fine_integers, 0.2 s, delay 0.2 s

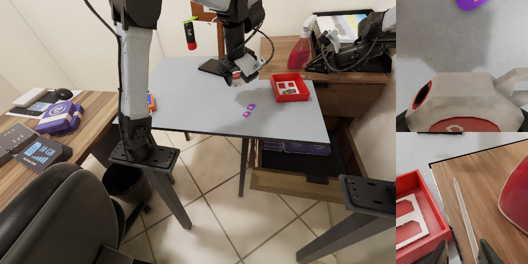R 486 -177 48, 26 82 -52, 95 -31 0, 26. L 343 77 81, 18 -6 -98, -70 70 -17, 72. Camera -241 4 438, 62 29 -73, 28 -95 -14
48573,-17668,4799,-18764,-13680,-10595,2634,34289,7697,8057,-11551,27602,-1850,7201

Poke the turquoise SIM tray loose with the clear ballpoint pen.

48591,-17670,4814,-18762,-13687,-10602,2582,34403,7646,5899,-9555,27640,826,3060
